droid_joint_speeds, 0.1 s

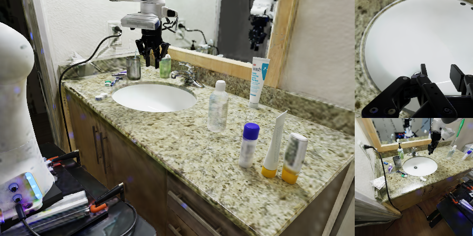R joints 9 8 3 -120 1 130 -4, 552 131 150, 4 4 -100, -27 96 3, 38. Camera -92 -580 377, 67 60 -43, 67 -74 2

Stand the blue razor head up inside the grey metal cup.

[0.14, 0.19, 0.09, 0.17, -0.05, 0.02, 0.08, 0.56]
